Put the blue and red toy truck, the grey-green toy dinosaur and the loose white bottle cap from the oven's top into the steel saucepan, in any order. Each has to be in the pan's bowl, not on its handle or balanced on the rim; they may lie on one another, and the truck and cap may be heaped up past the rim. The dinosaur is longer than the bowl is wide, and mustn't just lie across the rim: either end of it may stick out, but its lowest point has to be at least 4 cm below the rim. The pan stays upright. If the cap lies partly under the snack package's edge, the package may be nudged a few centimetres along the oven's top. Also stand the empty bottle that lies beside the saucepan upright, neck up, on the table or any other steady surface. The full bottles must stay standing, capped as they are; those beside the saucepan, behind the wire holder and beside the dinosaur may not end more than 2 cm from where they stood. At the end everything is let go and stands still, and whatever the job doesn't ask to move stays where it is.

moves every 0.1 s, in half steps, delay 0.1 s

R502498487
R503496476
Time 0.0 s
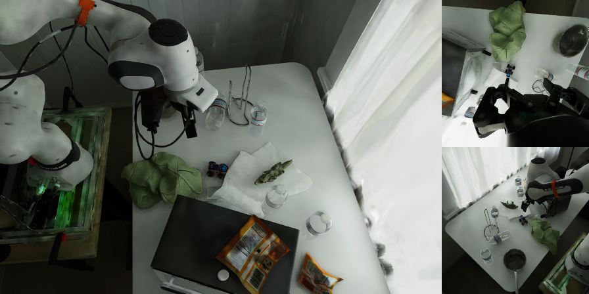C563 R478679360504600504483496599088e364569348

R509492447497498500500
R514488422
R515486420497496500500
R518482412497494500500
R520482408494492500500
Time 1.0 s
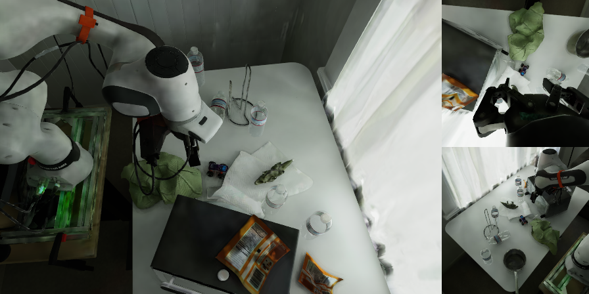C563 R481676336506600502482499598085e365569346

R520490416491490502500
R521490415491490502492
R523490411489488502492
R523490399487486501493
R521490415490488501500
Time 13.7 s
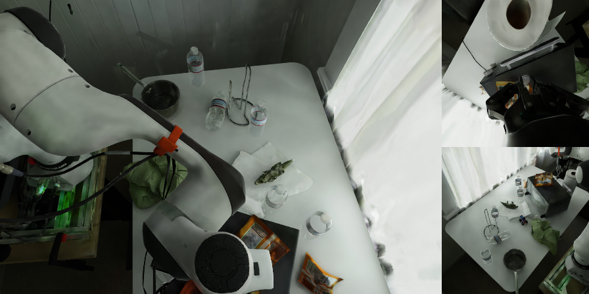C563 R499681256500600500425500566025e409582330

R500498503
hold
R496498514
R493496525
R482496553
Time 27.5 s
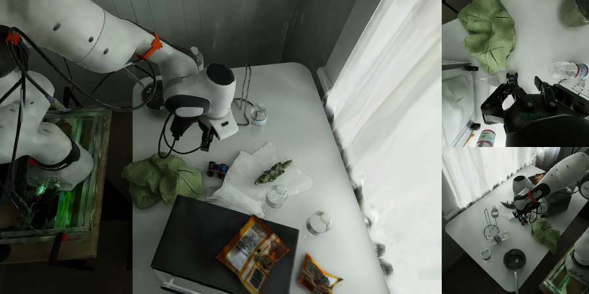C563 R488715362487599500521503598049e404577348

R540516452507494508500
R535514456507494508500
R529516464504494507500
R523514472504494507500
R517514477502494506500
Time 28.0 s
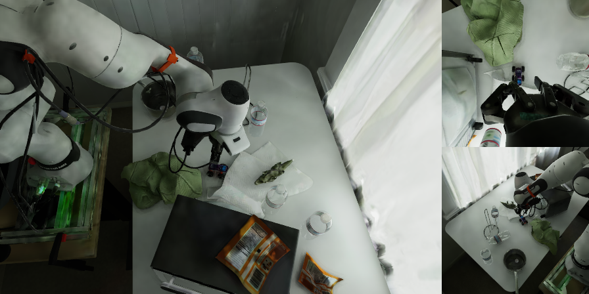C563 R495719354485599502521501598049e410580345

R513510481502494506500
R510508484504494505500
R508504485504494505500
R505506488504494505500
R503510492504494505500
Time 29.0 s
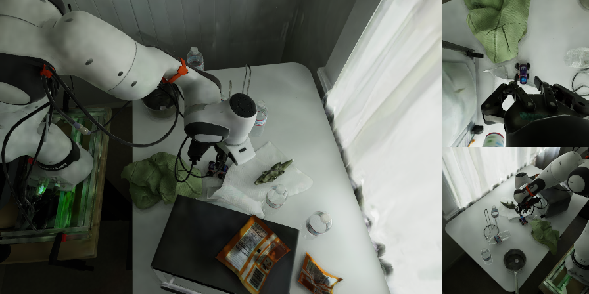C563 R498724350483599503521501598049e416584343

R502494499503494503500
R499496498503494503500
R496496498503494503500
R496496498503494503500
R496494498503494503500
R497494497503494503500
R497494497503494503500
R499494498503494503500
R497494500503494503500
R497504500503494503500
R496514501503494503500
R491536502503494503500
R490556504503494500500
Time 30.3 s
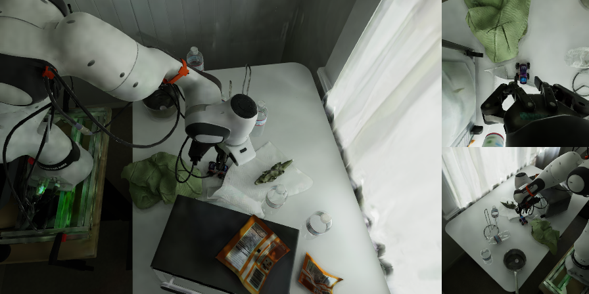C563 R498725350483599502520501598049e417585342

R491568505
R488570505
R487558506
R488542505
R491524505
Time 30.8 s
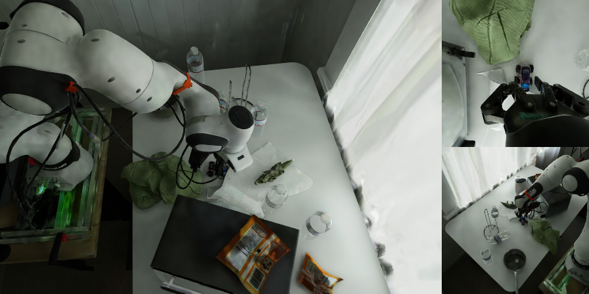C563 R496737350483598503519500598049e422589341

R493512504
R494502502500498500460
R494498502500498500460
R497496503500498500460
R497496503500498500464
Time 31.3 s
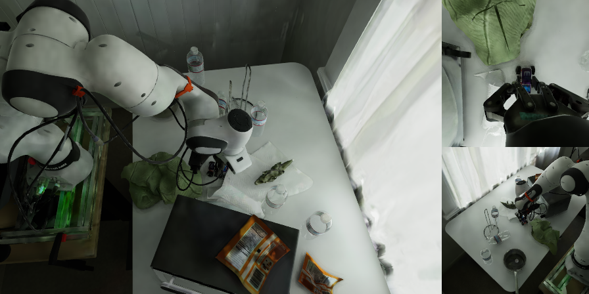C563 R496739350482598503519500598032e424591341

R496496501500498500472
R496496501500500500472
R496496501500500500473
R496496501
R496496501
R496496501
R496496501
R496480501
R496464501
R496426501
R494392502
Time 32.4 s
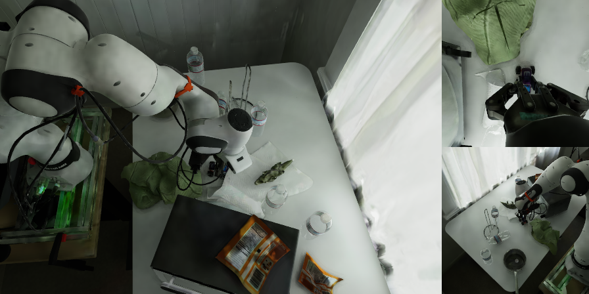C563 R496738350483599503519500598027e423590341

R488388505
R485398510
R481432512
R478462511505498503490
R480482510505498503490
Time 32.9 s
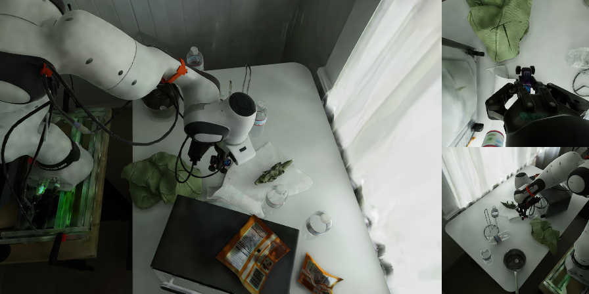C563 R498723349484599501519502598027e415584343

R481490512507498505490
R485490510507498505490
R487488509505498503490
R487488509505496503490
R487488509505496503490
R487488509505496503490
R487488509505496503490
R488488511505496503490
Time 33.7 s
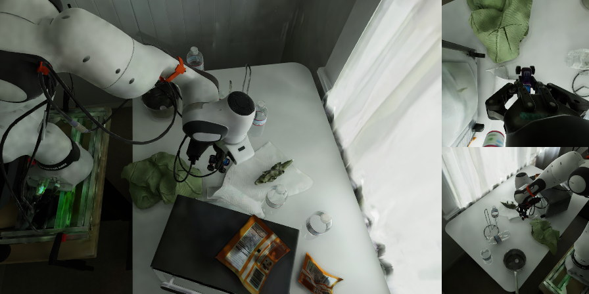C563 R497723349484599501519502598027e415583343

R488488508505498503490
R491490505
R494492502
R494494502
R494494502
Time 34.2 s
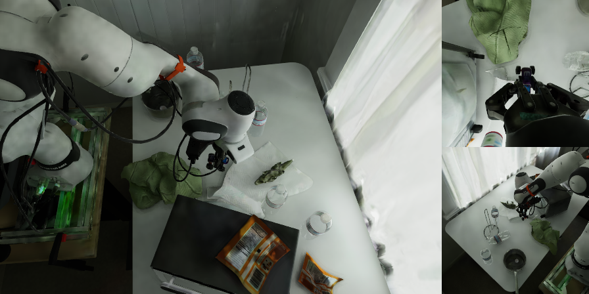C563 R496722350483599502518501598027e414583343

R494494502
R496494501
R496494501
R496494501
R497496500
R497496500
R497496500
R497496500
R497496500
R497496500
hold
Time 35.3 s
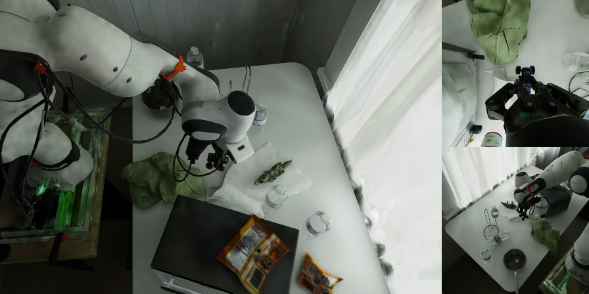C563 R496722350483598503518500598027e414583343

hold
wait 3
R495496510
R489490518
R476476540
R467462556
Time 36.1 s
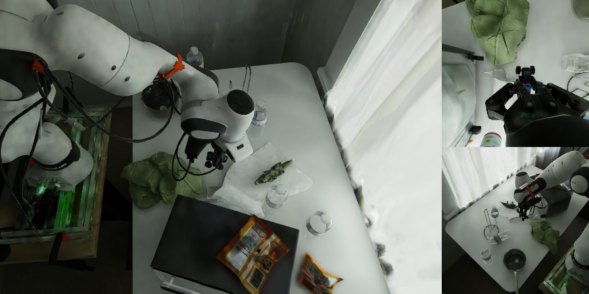C563 R495721352482598504518499598027e412582344

R465460557
R459458563499504498490
R455462567
R450462570
R461472556
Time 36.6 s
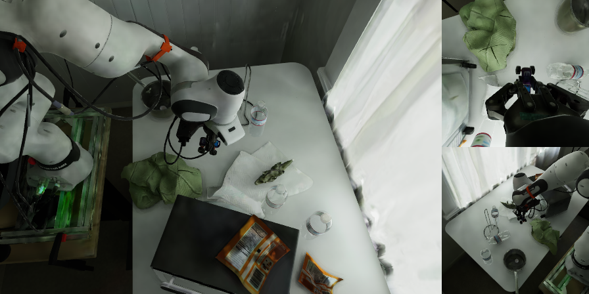C563 R488714364482598505516498599027e405578348

R458478558499506498490
R454484562
R447486570
R458490555
R458490558499506496490
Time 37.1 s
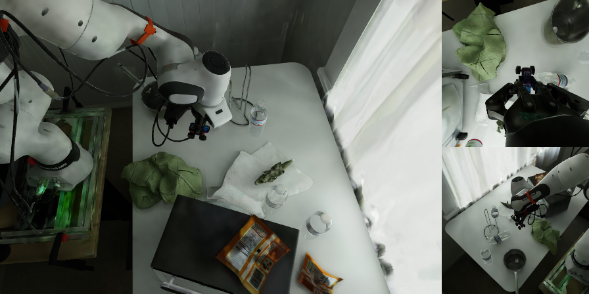C563 R479711376481598506516497599027e398574352

R456494562499506496490
R453496571500506494490
R462498560500506494490
R462498563499506493490
R462498566499506493490
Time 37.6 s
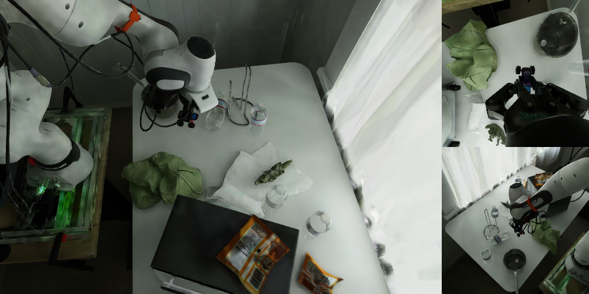C563 R469710387480598507516496599027e391572355

R457498572499506493490
R466498562500506494490
R465496563500506494490
R463496567500506494490
R457498575502508493490
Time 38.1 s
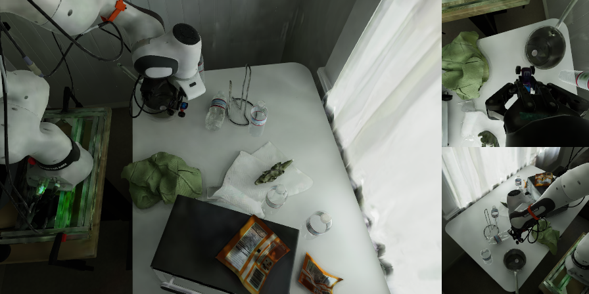C563 R460709399480598507516496599027e386571358

R466498564501506492490
R465498566501506492490
R463500570502506493490
R457500578502508493490
R468500563502506493490
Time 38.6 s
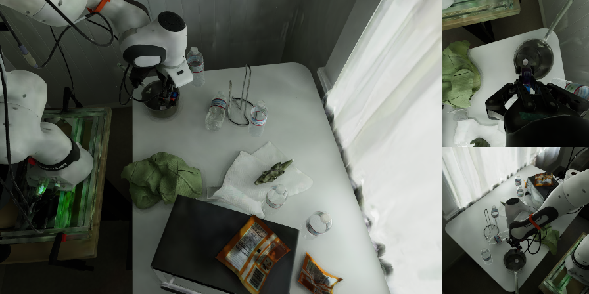C563 R450709411481598509516495599027e381571360

R469512565503506495490
R469522567505508493490
R472526562506508495490
R479548558506508495490
R487570554507506496490
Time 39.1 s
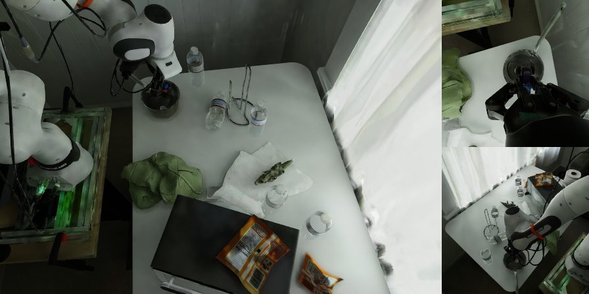C563 R442711421483598510517493598027e380571362

R497586545506506498490
R505588539506506500490
R511582533503506500490
R512560529
R515550526
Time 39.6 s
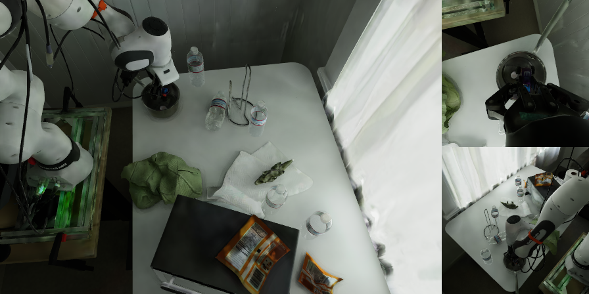C563 R440723425484598513518490598027e391573363

R518542529
R521536530
R519534531
R518532529
R517530528
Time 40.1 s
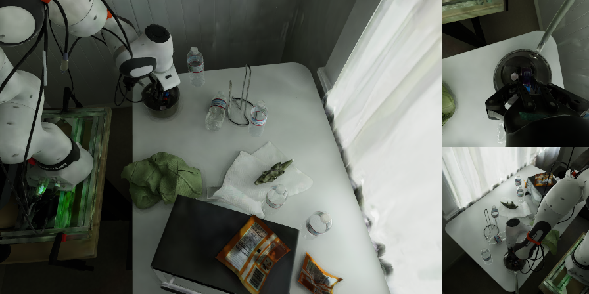C563 R440729425484598513518490598027e398576364

R518530527
R518530527
R518528527
R517524525
R517518525
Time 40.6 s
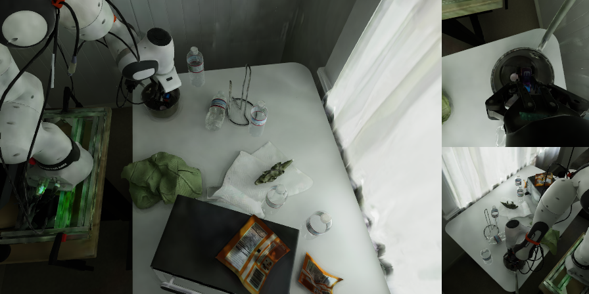C563 R440732426484598513518490598027e402577365

R515514524
R515512524
R515512524
R517512522
R516512521
R516512521
R516512521
R516512521
R516512521
R512512519
